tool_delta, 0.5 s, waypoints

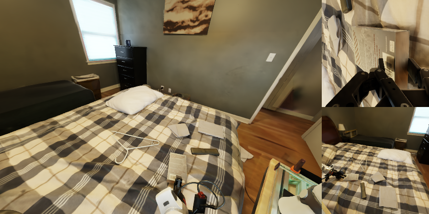R 120 611 261, 21 55 81, -14 83 -54, 42. Camera 641, 3 52 86, 100 -6 0

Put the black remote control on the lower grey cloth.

R506471457488498497504
